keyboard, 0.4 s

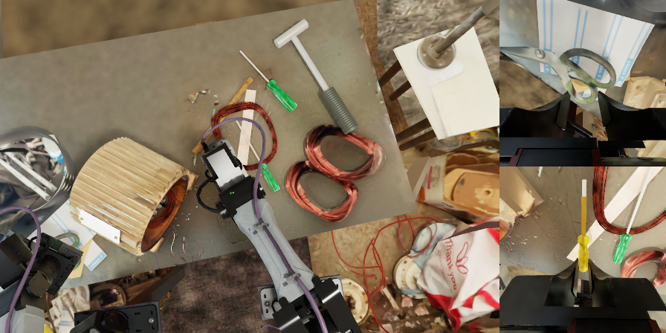R -30 869 51, -12 97 21, 87 0 49, 18. L -446 877 -115, -30 94 19, 54 1 84, 58. Camera 923, 0 99 14, 100 0 0

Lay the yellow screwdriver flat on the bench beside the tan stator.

R> a6 f1 s23 e2 x18 L> d25 f1 s7 e3 x40
